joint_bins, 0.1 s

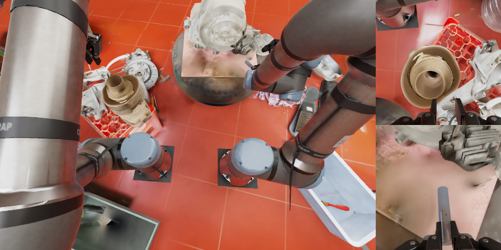R joints -99 -110 -136 10 114 -32, 513 -286 57, 56 32 -76, 50 -86 1, 14. L joints 96 -122 108 -75 -90 -170, 239 335 357, 0 0 -100, 9 100 0, 26. Camera -144 -6 737, 41 6 -91, 7 -100 -4

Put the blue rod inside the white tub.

117 131 127 123 124 133 0 128 128 128 128 128 128 75
